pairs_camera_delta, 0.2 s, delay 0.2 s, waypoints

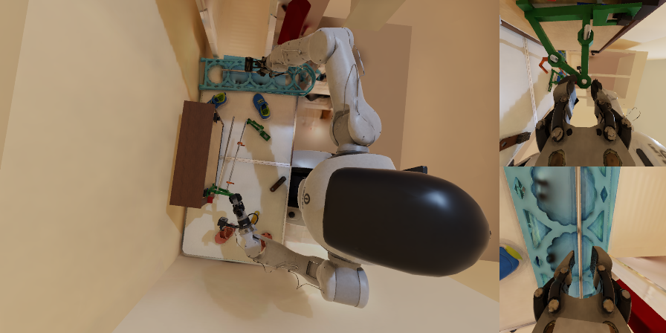R 50 -566 1137, -41 -24 88, 8 -97 -23, 29. L -76 145 941, -38 -92 7, -8 -4 -100, 25. Camera 1189, 0 -4 -100

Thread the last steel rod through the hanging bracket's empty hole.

R: position x=-2 y=-1 z=+18 rotation rx=+0.0 ry=+0.9 rz=+0.4 grip=+1 | L: position x=+0 y=+0 z=+0 grip=-13
